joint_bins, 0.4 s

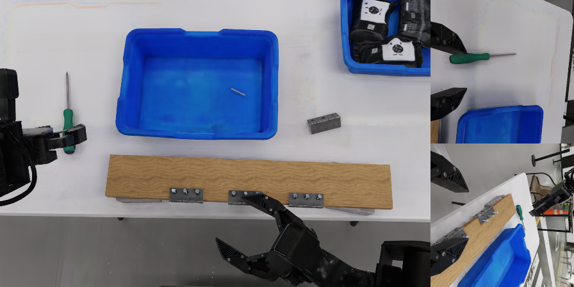R joints -18 -59 78 -129 -33 12 -17, 244 21 98, 44 75 -50, 86 -51 0, 80. L joints -24 85 -52 -120 107 21 37, 402 345 100, 49 -4 -87, 4 -100 7, 60. Camera 152 5 854, 29 6 -95, 4 -100 -5

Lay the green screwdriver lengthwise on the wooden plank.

128 128 128 128 128 128 128 195 111 106 133 159 145 164 147 147
